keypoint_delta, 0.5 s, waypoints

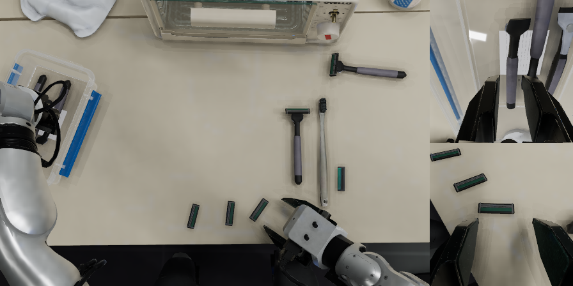R 66 817 24, -67 57 48, 57 -1 82, 47. L -296 803 182, 5 99 12, -94 1 35, 20. Camera 842, -4 99 17, 100 4 0

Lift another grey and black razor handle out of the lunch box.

R479515506497501493503505500 L497521498505500499497499502
